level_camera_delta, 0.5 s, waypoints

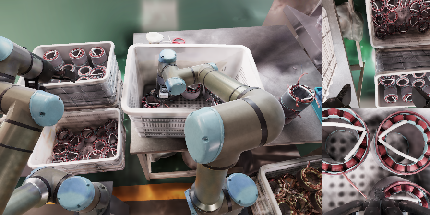R -17 862 594, -12 99 -7, -99 -12 2, 0. L -394 551 490, 1 88 47, -100 0 1, 88. Camera 982, -2 84 54, 100 2 0

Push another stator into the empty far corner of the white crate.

R451507554516500509500
